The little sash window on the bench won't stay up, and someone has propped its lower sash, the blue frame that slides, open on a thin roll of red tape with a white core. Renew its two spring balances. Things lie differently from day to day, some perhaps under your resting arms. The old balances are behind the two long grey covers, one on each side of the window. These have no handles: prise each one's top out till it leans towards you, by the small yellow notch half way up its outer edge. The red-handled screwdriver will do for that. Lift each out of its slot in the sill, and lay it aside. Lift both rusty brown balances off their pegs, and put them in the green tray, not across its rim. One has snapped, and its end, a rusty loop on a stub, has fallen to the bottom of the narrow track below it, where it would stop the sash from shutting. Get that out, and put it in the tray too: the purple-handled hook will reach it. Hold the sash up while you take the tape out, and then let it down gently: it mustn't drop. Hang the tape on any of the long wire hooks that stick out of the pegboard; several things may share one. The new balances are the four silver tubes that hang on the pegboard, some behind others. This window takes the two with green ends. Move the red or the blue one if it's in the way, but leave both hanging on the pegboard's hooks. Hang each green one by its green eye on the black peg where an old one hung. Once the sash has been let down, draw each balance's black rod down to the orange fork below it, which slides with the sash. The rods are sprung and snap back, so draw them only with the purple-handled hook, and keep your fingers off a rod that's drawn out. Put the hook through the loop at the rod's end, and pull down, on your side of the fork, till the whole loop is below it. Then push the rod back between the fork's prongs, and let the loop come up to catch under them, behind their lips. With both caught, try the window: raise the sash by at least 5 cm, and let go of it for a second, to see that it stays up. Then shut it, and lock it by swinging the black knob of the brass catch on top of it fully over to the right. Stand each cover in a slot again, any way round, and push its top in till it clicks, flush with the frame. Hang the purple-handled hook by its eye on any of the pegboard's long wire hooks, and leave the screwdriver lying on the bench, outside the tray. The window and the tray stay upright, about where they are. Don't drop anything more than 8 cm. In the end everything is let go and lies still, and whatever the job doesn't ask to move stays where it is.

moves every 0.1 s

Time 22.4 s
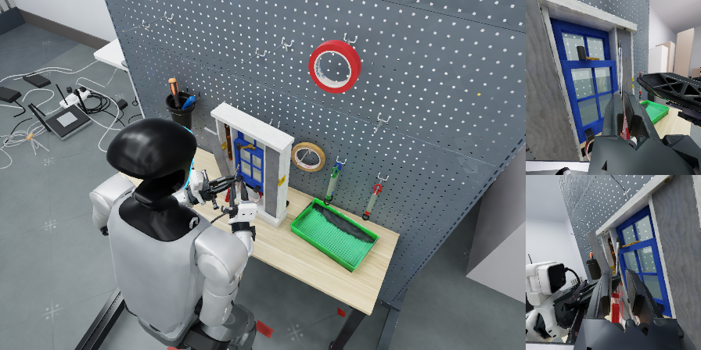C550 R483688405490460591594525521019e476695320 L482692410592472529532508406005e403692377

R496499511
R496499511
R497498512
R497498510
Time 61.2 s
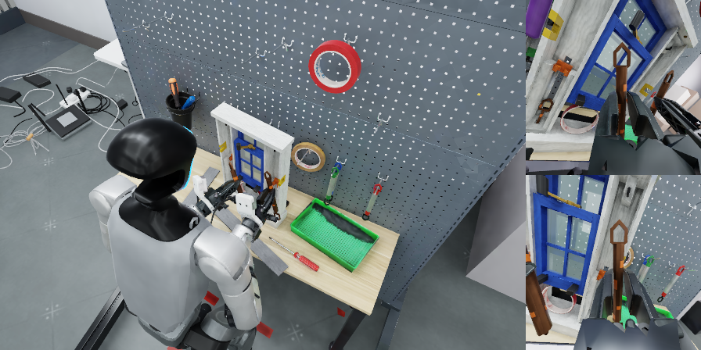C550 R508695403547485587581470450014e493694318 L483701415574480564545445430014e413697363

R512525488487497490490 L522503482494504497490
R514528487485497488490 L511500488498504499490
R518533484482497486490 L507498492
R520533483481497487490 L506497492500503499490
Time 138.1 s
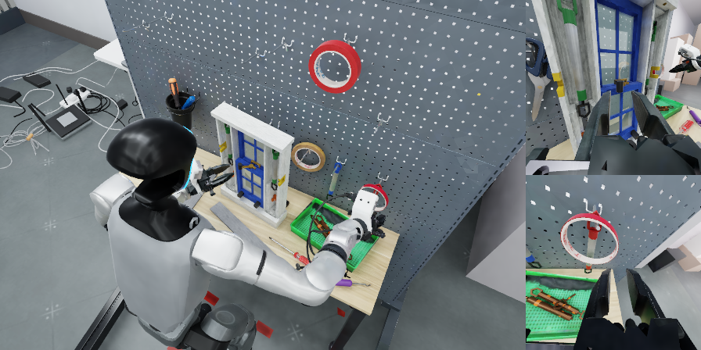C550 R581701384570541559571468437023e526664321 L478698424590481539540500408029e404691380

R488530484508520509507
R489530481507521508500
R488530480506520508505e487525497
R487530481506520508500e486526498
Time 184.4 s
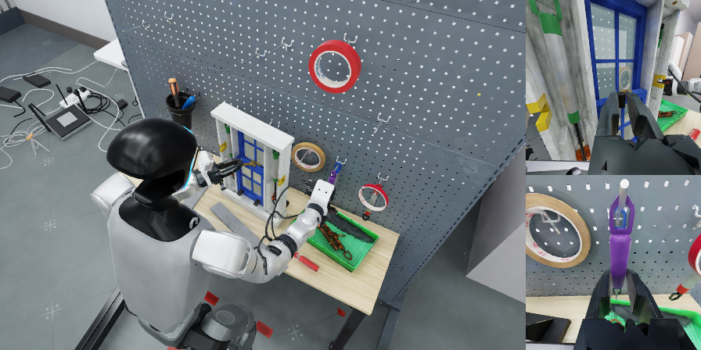C550 R553709417548514586587502451019e502690343 L486692427591483538539502408013e408691383

L500470501
L500472501
L500471501
L500475501
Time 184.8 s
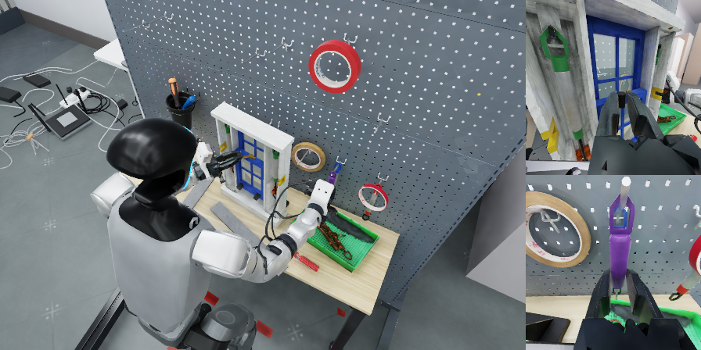C550 R553709417548514586587502451019e502690343 L486684427591483538539501408013e404689385

L500483501
L500489501
L500493501500500498517
L500494501500500498517
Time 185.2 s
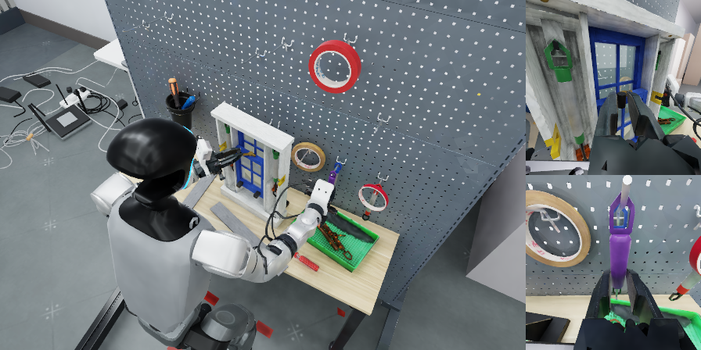C550 R553709417548514586587501451019e502690343 L486682427590483539540501408021e404688386

L500494501500500498514
L500495500
L500496500
hold
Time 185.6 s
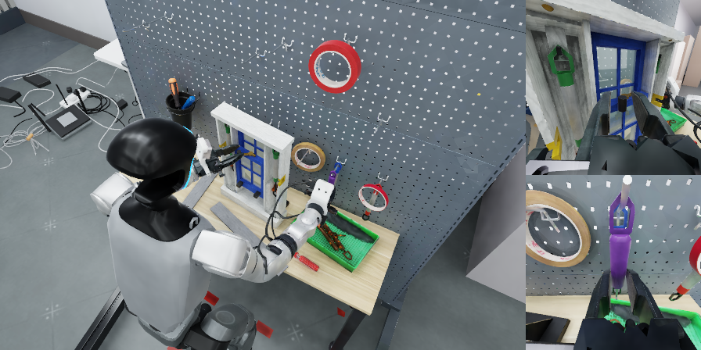C550 R553709417548515586587501451019e502690343 L486681427590482539540500408028e404688386

hold
L496501498
L492502496
L490502495
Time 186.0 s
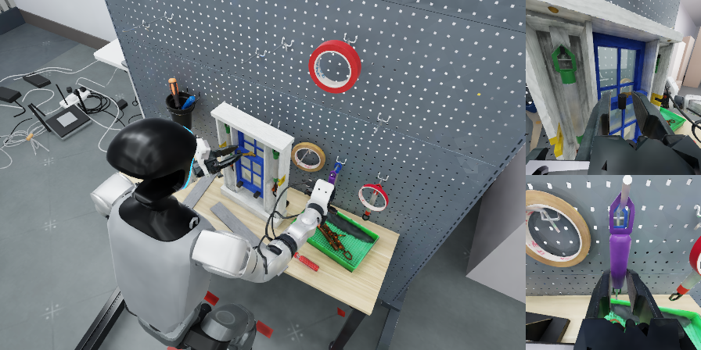C550 R553709417548515586587501451019e502690343 L485681427590482540540500408028e403688386

L491501496
L492501496
L491502497
L491503497
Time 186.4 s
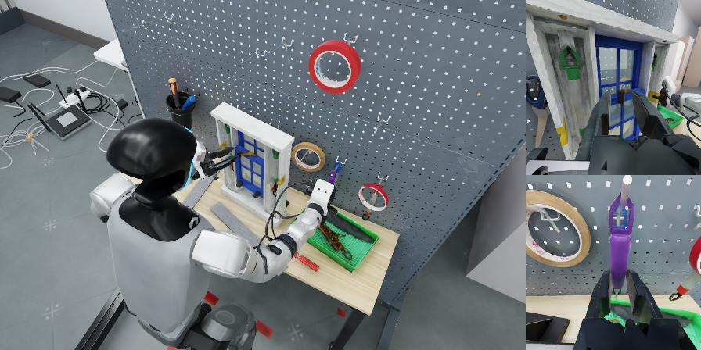C550 R553709417548515586587501451019e502690343 L482682425590482540540500408029e400688384

L493501498
L497501498
L498501499
L499502500
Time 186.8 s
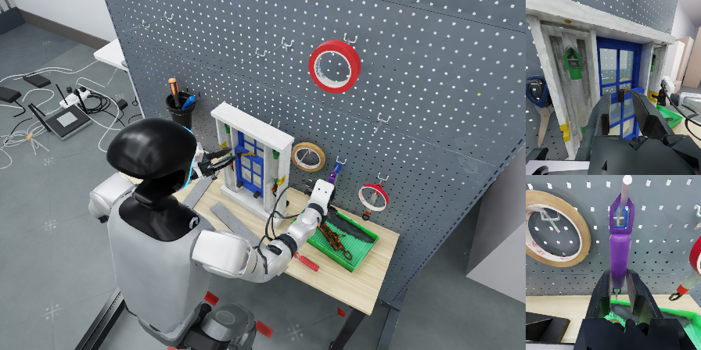C550 R553709417548515586587501451019e502690343 L481681425590481539540500408029e400687384

L499502500
L499502500
L499502500
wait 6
R500500500500501500516 L505504502
R500500500500501500516 L511507504
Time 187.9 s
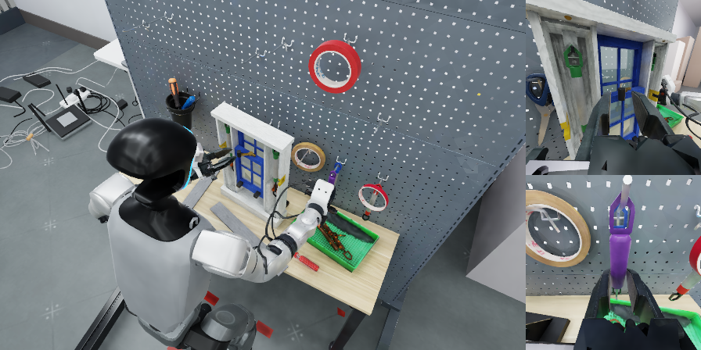C550 R553709417548515586587501451026e502690343 L481682426590481540541499409029e400688384

R500500500500500500513 L515504505
L516501505
R492498487 L511500503
R485496474 L507501501
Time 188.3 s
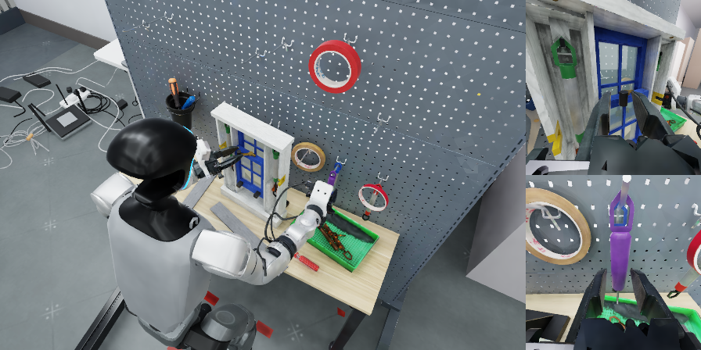C550 R552710414548515586587500451033e501691341 L485683427590481540540499408029e404689385

R479492466 L503501499
R486490480 L503500498
R493492492 L502499498501501500471
R498497499 L502499499501501500471
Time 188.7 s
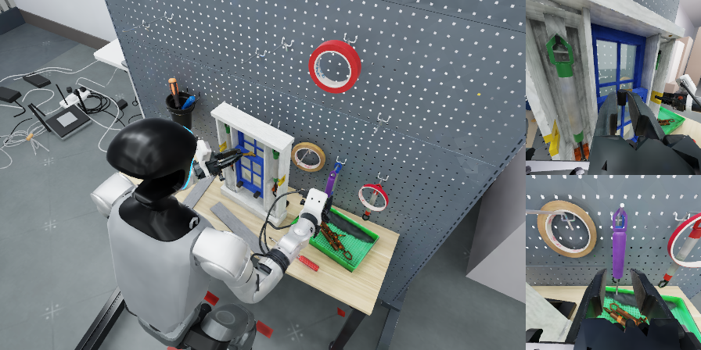C550 R548707408548514587587500452033e497694332 L486683427590482539539499408014e404689385

R499502498 L501499500501500500484
R500503498 L501499501500499500488
R500504497 L501499501500499500488
R500503498 L500499501500500499488
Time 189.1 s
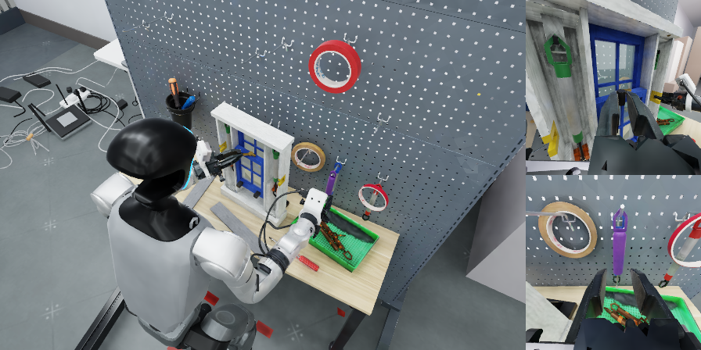C550 R548707408548514587587500451033e496694332 L486683427590482538539500408013e405689385

R500502498 L501510502
L501520502
L500519501
L500520501
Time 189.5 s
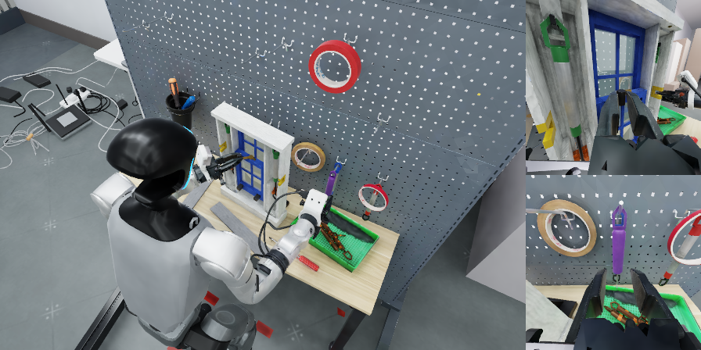C550 R548708407548515586587501451033e496694332 L486687427590479538539500408013e407691384

L501520501
L501521501
L501516501
L500513501
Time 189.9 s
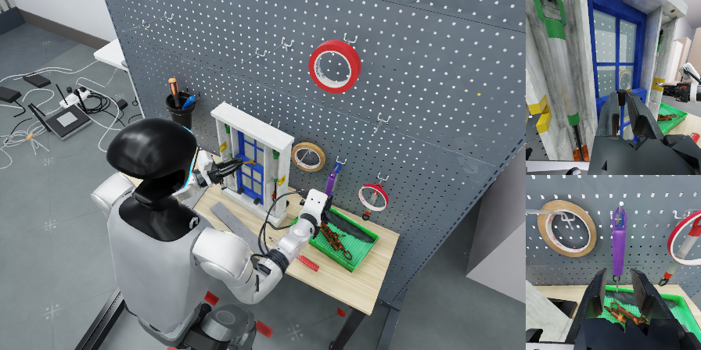C550 R548708407548514586587501451033e496694332 L486693427590479538539500408013e409692383

L500512501
L501512501
L501512501
L500512502
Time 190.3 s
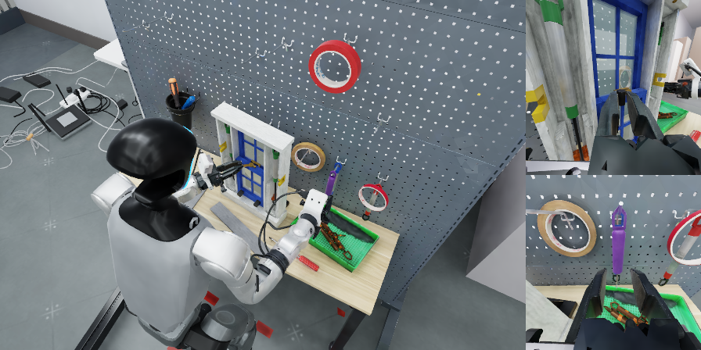C550 R548708407548514586587501451033e496694332 L486696427590479538539500408013e410693382

L501511501
L501508501
L501505501
L500505501
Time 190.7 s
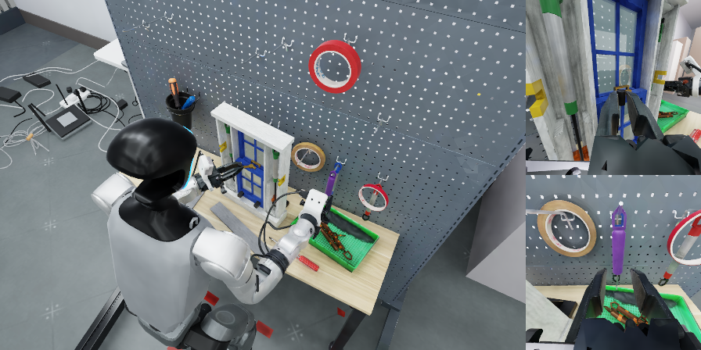C550 R548708407548514586587501451033e496694332 L486697427590479538539500408013e411693382

L501505501
L501505501
L500505501
L501505501
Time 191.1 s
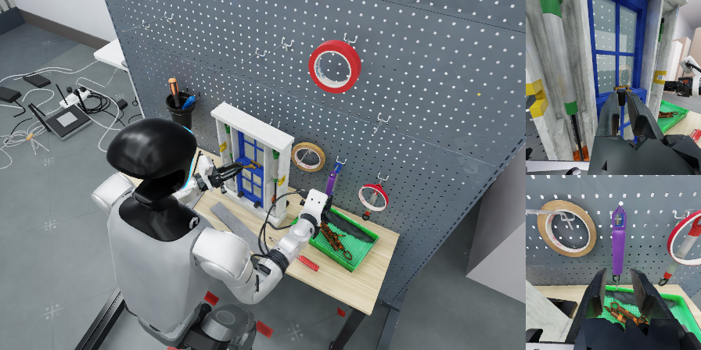C550 R548708407548514586587501451033e496694332 L486697427590479538539500408013e411693382

L501504501
L500505501
L500505501
L500504501
L501504501
L500505501
L500504501
L500504501
L500504501498499502518
L501504501498499502518
L500502500499500501514
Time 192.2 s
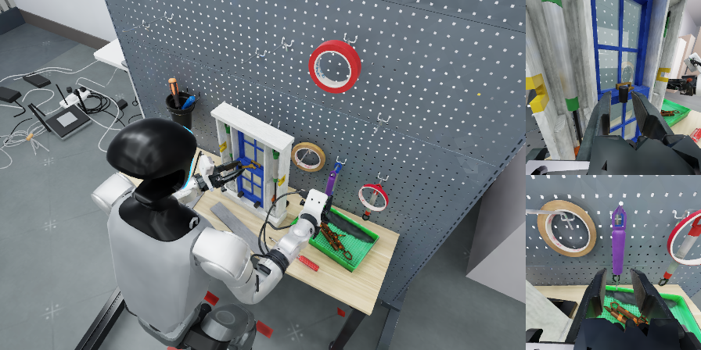C550 R548708407548514586587501451033e496694332 L486698428590481540540499408028e411693382

L500499498
hold
hold
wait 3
L503496491500497500500
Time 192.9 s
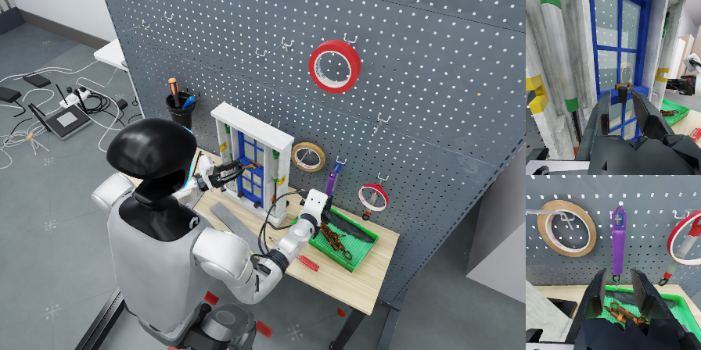C550 R548708407548514586587501451033e496694332 L486698427590481539540499408029e411693382

L506493483500494500500
L510493480501491500500
L513494481501489500500
L516496483501489500500
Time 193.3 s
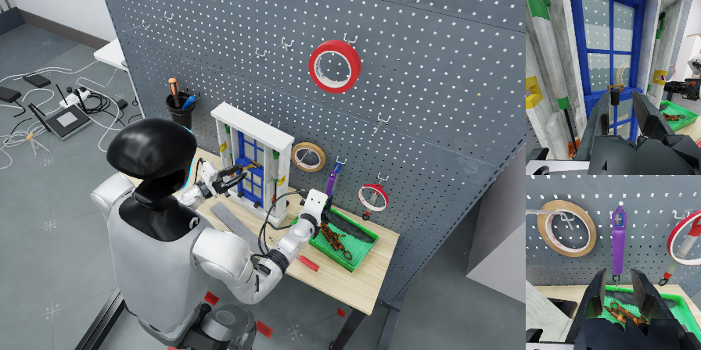C550 R548708407548514586587501451033e496694332 L488697422584482551552499414029e411695377

L517497484501489500500
R490512501495495500500 L517498487501489500500
R481525502490490499500 L517499489501490500500
R480525503490489499500 L513500492501493501500
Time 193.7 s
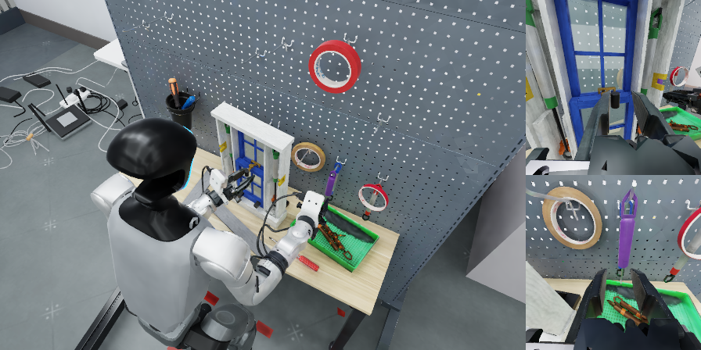C550 R544712407543520588590499456033e496694331 L493696419576481562563499422029e417697373

R479526500489488497508 L517500494501494501500
R476528497488486496508 L521499494501493501500
R480523497490488497505 L519499495500494500500
R477522495490487497505 L511500494
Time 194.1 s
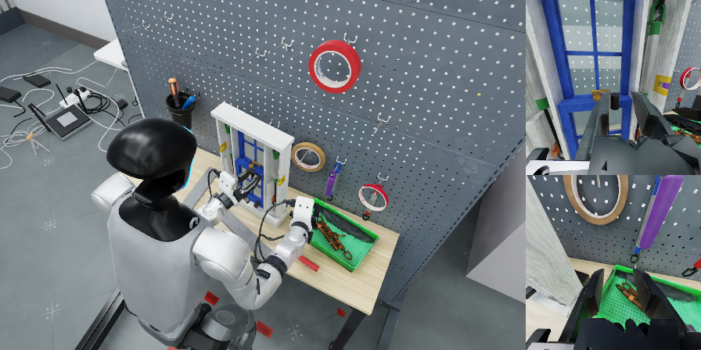C550 R536720407530529591595493470042e497694328 L497696419569481569570499429029e423697371

R474524491490485497500 L506500493
R478520491491487497500 L506500493
R476517491492486497505 L506500493
R471519489491485497500 L506500493
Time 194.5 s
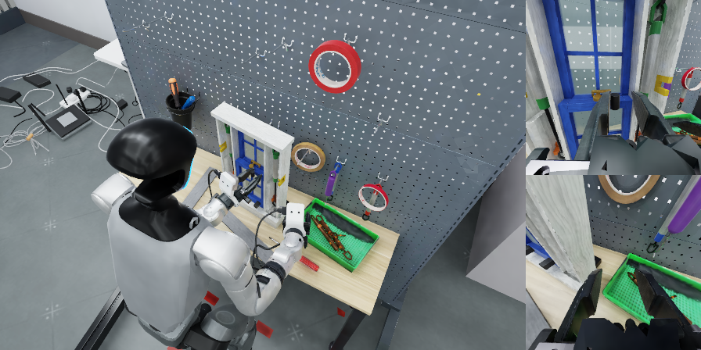C550 R528727403517538591598489487048e497694325 L497696419569481570571499430030e423697371

R473517489492486497500 L506500493501503501500
R470514492492486498505 L500501496501503501500
R466514493491485498505 L495501498501503501500
R468514493491486499500 L493501499
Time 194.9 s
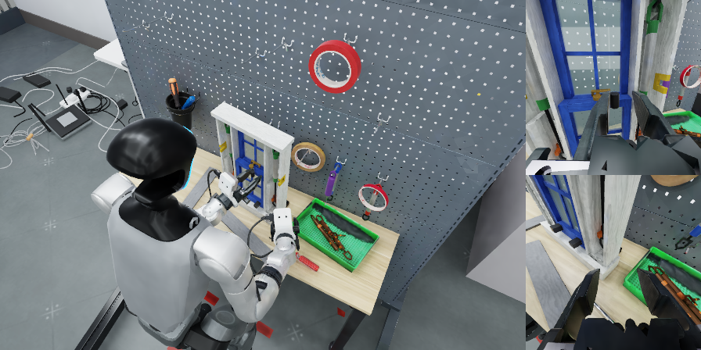C550 R517732401501547589599487505054e496694322 L497697419571481568570501428031e422697371

R468512495491487499505 L483503490
R465511497490486499505 L474505482
R466510498490487499500 L471504479
R467508500490487498505 L471507496496496500506e480498483
